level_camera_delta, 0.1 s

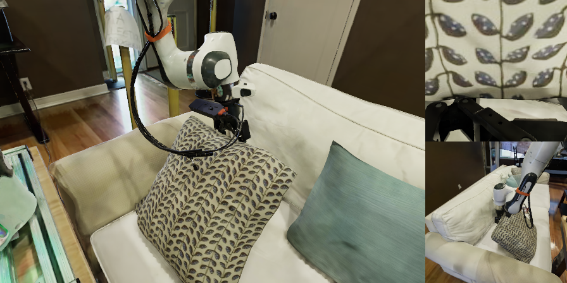R 88 450 636, 20 97 -13, -57 22 79, 89. Camera 848, 3 56 83, 100 -5 0

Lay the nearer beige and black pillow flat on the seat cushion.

R468506476498501502500
